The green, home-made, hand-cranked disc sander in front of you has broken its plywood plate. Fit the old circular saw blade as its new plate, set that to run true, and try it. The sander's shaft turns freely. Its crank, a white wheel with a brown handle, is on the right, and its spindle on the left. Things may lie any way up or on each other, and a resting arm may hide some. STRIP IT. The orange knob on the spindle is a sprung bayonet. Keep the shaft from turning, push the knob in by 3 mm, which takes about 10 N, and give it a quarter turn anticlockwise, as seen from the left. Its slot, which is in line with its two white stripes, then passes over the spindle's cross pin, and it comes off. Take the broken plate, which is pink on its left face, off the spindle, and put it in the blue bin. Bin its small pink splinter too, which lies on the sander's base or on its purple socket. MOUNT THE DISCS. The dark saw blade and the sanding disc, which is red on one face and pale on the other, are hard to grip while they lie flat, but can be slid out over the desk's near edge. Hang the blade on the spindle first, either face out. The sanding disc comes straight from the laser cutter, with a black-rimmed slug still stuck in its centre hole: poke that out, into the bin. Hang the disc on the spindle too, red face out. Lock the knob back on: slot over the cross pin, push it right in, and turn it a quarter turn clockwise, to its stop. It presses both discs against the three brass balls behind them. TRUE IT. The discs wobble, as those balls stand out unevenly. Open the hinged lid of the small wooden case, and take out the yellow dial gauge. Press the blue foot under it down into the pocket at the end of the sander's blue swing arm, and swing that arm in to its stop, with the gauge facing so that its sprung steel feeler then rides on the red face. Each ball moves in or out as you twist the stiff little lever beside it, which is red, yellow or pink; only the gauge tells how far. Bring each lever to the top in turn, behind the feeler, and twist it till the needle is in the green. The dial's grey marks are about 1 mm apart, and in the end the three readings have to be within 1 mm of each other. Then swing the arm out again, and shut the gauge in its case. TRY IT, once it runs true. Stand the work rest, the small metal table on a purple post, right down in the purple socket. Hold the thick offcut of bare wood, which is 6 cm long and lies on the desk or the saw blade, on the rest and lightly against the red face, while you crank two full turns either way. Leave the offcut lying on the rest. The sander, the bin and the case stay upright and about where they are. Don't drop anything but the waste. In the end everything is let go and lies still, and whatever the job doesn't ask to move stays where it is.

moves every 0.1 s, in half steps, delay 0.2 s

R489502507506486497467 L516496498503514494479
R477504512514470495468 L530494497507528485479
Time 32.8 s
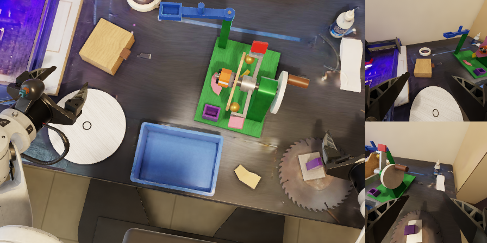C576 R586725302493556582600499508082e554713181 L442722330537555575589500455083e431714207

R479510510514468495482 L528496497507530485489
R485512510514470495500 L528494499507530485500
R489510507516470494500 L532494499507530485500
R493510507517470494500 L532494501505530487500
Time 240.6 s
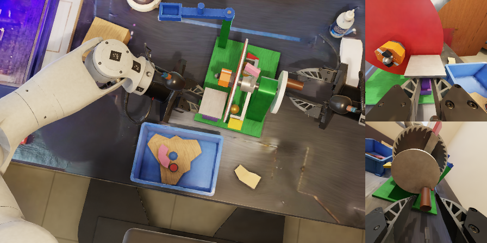C576 R560739331416533543523449583049e607681233 L519745318585546476473500404018e410686282

L498510500
L498510500
L498512502
L498512502
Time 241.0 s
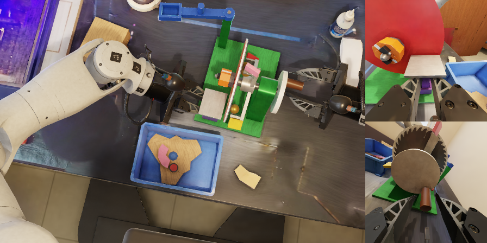C576 R560739331416533543523449583049e607681233 L519747318585546476473500404018e411687282

L496512500
L496512500
L496512500
L496512500
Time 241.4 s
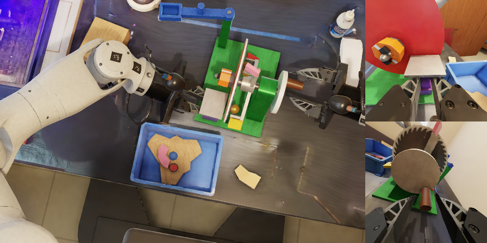C576 R560739331416533543523449583049e607681233 L520747318586546476473501404018e411687282

L496512500
L496512500
L496512500
L496512500
L494512501498496502528
L494512501498496502528
L470494505498498500522
L447476515500500500505
L440472520
L443456498505500506500
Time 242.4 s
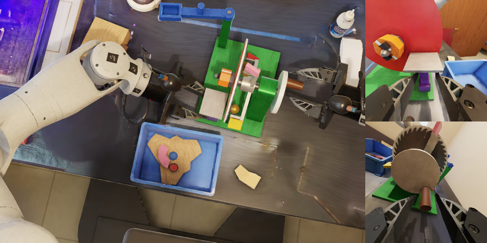C576 R560739331416533543523449583049e607681233 L516747318586546476473499404044e409686281

L443442474507502509500
L465446455509504513500
L486460445512506517500
L500466444512508515500
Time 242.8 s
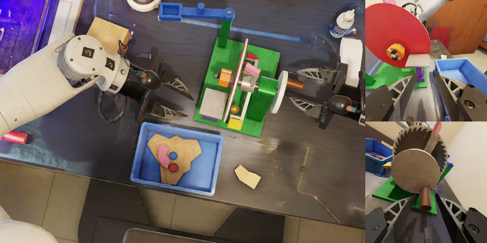C576 R560739331416533543523449583049e607681233 L505738315583551477472501404045e400679277

L515482446512506517500e489494489
L528494443512508519500e502506498
L536494440510508517500
L543500445510508517500
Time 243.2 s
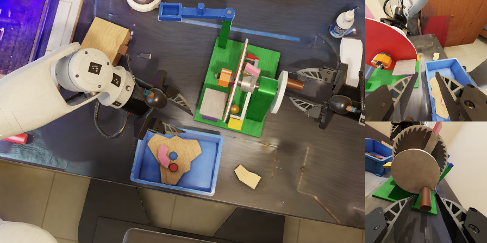C576 R560739331416533543523449583049e607681233 L506733304574564478467505406045e395674274

L549506447510510517500
L553508446510510515500
L555512450510510515500
L555518452510510517500
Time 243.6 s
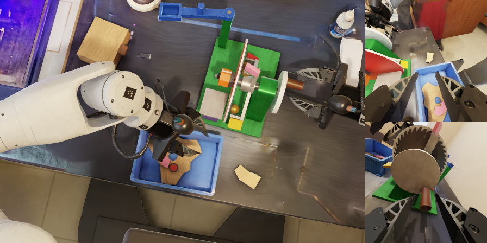C576 R560739331416533543523449583049e607681233 L515735293563575479462506408045e400677279

L556516456510510517500
L556522460508510517500
L555530466508510517500e588524537
L547530473506510517500
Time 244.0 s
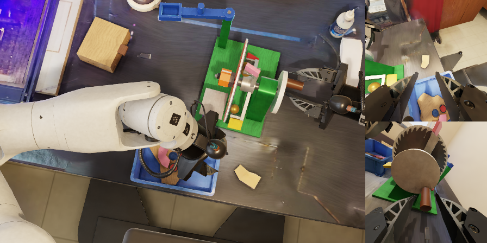C576 R560739331416533543523449583049e607681233 L525739284551584481456506411045e413681286

L534518478503506512500
L522520498503504508500
L513528507501504508500
L509528509501504510500
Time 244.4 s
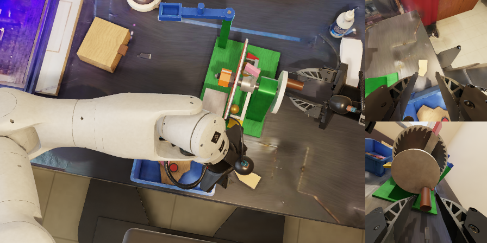C576 R560739331416533543523449583049e607681233 L533745280541590482450505413045e427684292

L509522505501504508500
L509516505
L507514505500502504500
L504512504e517490510
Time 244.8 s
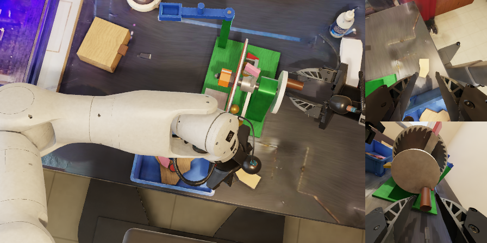C576 R560739331416533543523449583049e607681233 L535750281535592481448502415045e433683294

L504510504500500504500
L503510506
L502510504500502504500
L502510502
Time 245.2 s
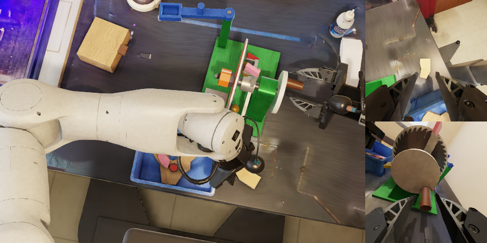C576 R560739331416533543523449583049e607681233 L536752281533593481447501415045e435682295

L502504502
hold
hold
hold
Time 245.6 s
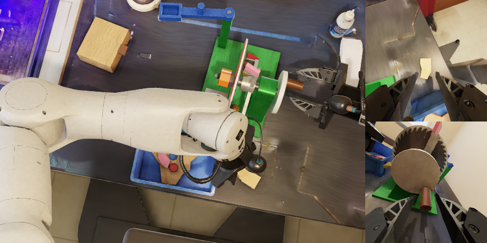C576 R560739331416533543523449583049e607681233 L537753282531593480446500416045e437683296

L504516496500492502500
L507532491500484502500
L507522489498490500500
L507520489498494498500
L508522495500492498500
L505524491498494500500
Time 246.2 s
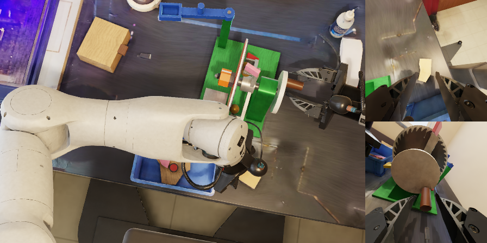C576 R560739331416533543523449583049e607681233 L538757281532593483453500412045e438686294

L506514495e506502499
L506510497
L504512500
L504512500
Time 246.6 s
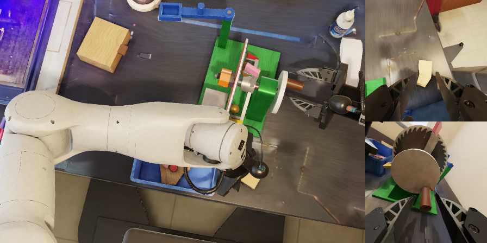C576 R560739331416533543523449583049e607681233 L539761279533593483455500410045e439689292

L502512498
L504512498
L504512498
L504510498e507494505
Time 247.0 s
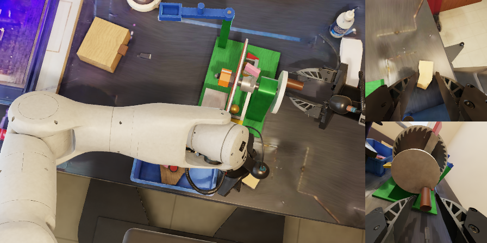C576 R560739331416533543523449583049e607681233 L540763279533593484455500411045e440689292

L502506498e505492506
hold
hold
hold
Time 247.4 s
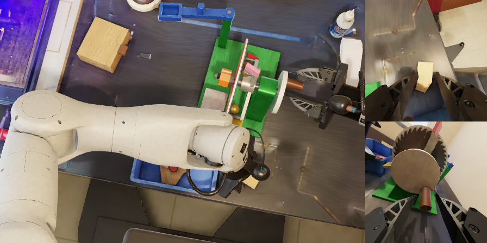C576 R560739331416533543523449583049e607681233 L540765279533593483455500411045e440689292

hold
R500498500498500500460 L500500500500498500460
R500498500498500500460 L500500500500498500460
R500498502500500500465 L500500498500500500468
R500498500502500500480 L500500498500500500468
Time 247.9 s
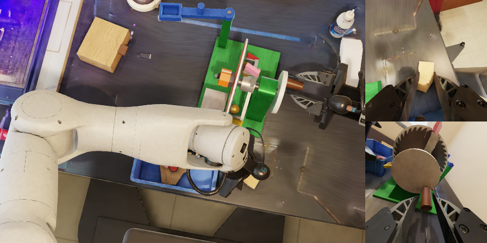C576 R560739331416533543523450584028e607681233 L540765279533593484456500410033e440689293

R500498500502500500480 L496470500500502500468
R500498500500500500480 L492440503e492462523
L497446510e492462523
L490450517502504500490
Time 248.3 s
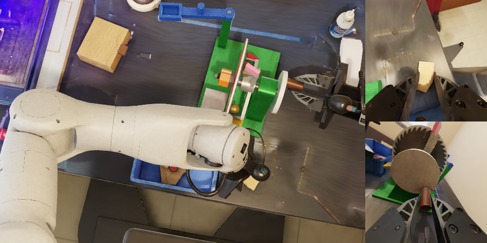C576 R560739331416533543523450583020e607681233 L540761278532593483455499411032e440687293

L479440514500508500490
Re496510496 L480434520502508498490
Re496512496 L476436525502504496490
L468438523502504496490
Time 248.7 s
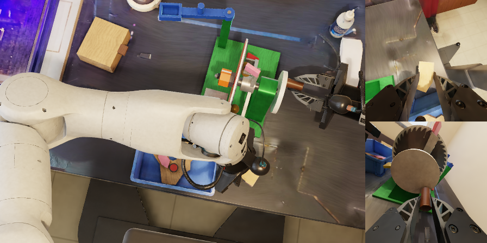C576 R560739331416533543523450583020e607681233 L537750280532593481452499412032e437679297

L464442526
L457450531504500496490
L449456533505498493490e435454493
L449462531503496494490e436456488
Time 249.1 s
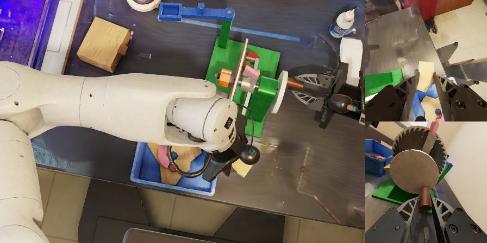C576 R560739332416533543523450583020e607682233 L531738284534592481449501414032e429670299

L446472538506492495490
L440482542506490495490
L442486540503490494490
L449494550502486496490
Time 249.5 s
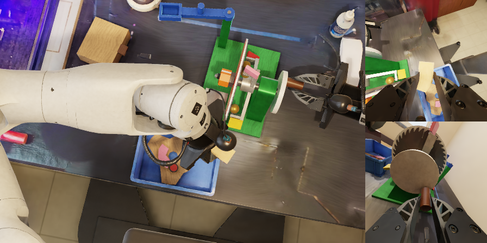C576 R560739331416533543523450583020e607682233 L520731291538591485452505412032e417663296

L456502559502482498490
Re496510496 L462504556502482500490
Re494512497 L486506560498482504490
L506508562495482507490
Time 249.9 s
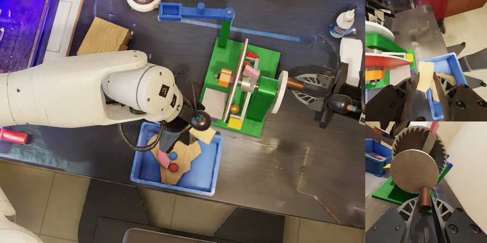C576 R560739332416533543523450583020e607682233 L511730301542590490461508408032e407661291

L516504555495484507490
L512502535496490504490
L518504522498494502490
L522508516498496504490
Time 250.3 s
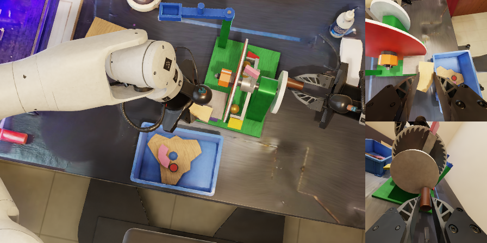C576 R560739331416533543523450583020e606684232 L511732312539592492472504404032e410661293

L521510512498496504490
L517508510
L513508509498498502490e517490510
L509506505e515486510
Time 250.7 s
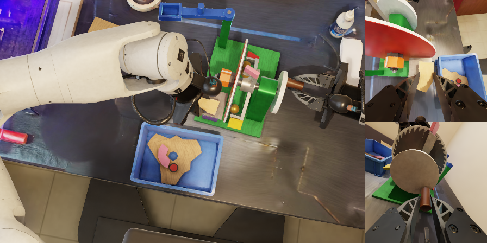C576 R560739331416533543523450583020e606684232 L515734316537593493475502403032e415662296

L507502507500498502490
L507502507
Re494510499 L509504505498498500490
Re494512497 L509506505
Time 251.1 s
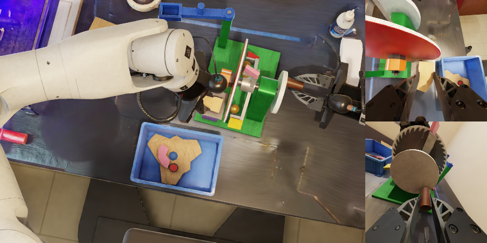C576 R560739331416533543523450583020e606684232 L516735317536593492477501403032e418661297

L506504503498498502490e511488507
Le507486505
hold
hold
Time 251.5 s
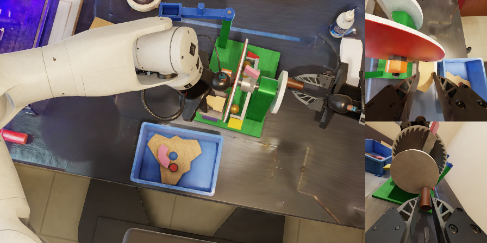C576 R560739331416533543523450583020e605685231 L518736318535593492478499402032e420660298

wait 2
L500506500
L500510500
L500508498
L500508498
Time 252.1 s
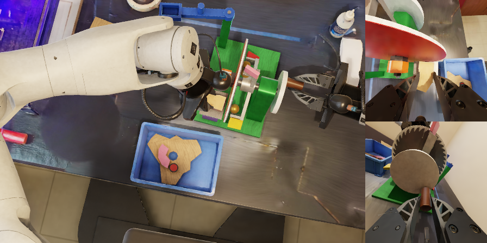C576 R560739331416533543523450583020e605685231 L518736318535593492478500402032e421659299

L500510500
L498508500e502486502
L498508498e502484504
L500500500
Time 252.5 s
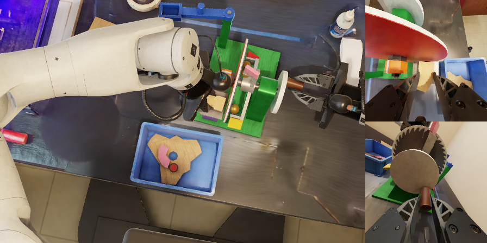C576 R560739331416533543523450583020e605685231 L518737318536593492478500402032e421660299

L500500500
hold
hold
hold
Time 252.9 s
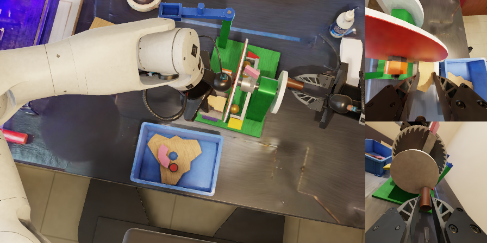C576 R560739331416533543523450583020e605685231 L518737318535593492478500402032e422658299

L502502498
L508502497
L508500497
L508500497
L510502497
L508502497
L500500500
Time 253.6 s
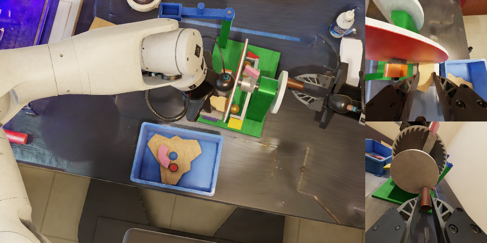C576 R560739331416533543523450583020e605685231 L520737318535593492478500402032e423658300

hold
hold
hold
L502500500
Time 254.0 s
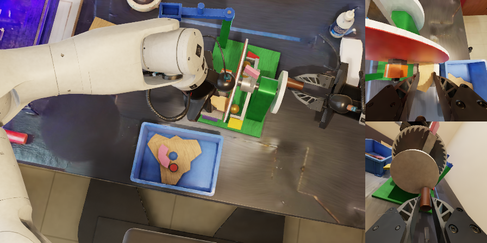C576 R560739331416533543523450583020e605685231 L520737318535593492478500402032e423658300

L504500500
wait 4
R500492504
R501484508
R501468510
R501454512
R500450502 Le504484504
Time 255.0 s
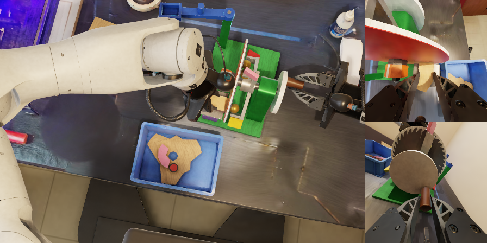C576 R560738332416533543523451584020e606685231 L520737318535593492478500402032e423658300

R497454492 Le506480503
R494458483
R492464477
R491472471
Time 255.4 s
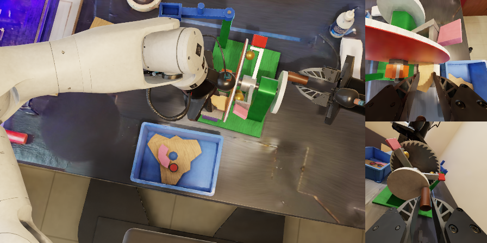C576 R560729331416533543523450584020e608681229 L520737318535593492479500402032e424656300

R491478467
R488486463 Le504484504
R488494461 Le506480503
R488504463
